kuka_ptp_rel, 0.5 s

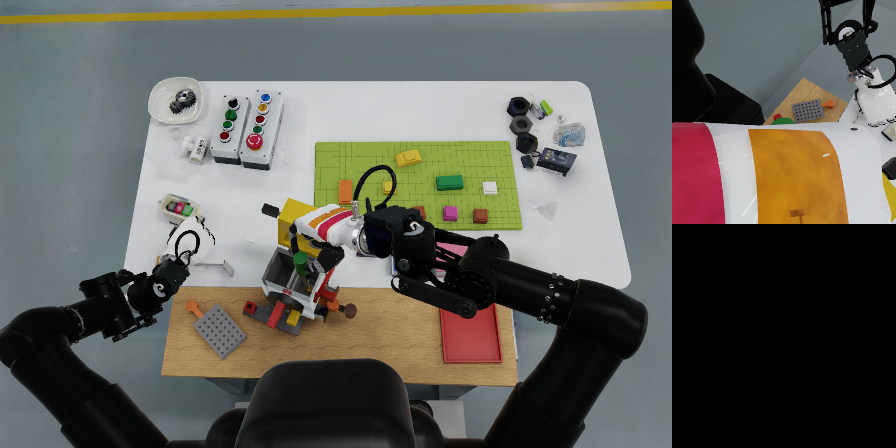R joints 119 -33 -6 100 -22 17 -23, 333 49 354, -45 63 -63, 81 59 0, 22, tips -71 113 181, -80 165 200, -69 120 145, -87 120 134, -108 124 127. L joints -87 46 42 -91 112 2 21, 444 331 69, -3 30 -95, 91 -38 -15, 33, tips -1 139 171, 4 196 183, 17 144 132, 32 153 122, 53 161 116. Camera 19 -29 1207, 41 2 -91, 2 -100 -2

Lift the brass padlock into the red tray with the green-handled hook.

R: GRIP(5.3)
L: PTP_REL {A1 1.77, A2 -0.93, A3 -0.13, A4 1.68, A5 -0.44, A6 0.31, A7 1.50}
L: GRIP(37.6)
